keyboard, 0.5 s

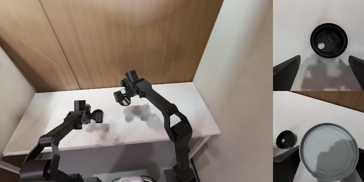R -82 605 560, -47 74 49, 82 15 56, 70. L -306 721 466, -2 80 60, 100 0 3, 75. Camera 800, -1 72 70, 100 1 0

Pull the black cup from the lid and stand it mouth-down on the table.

R> x3 L> a103 r76 s67 i4 q10
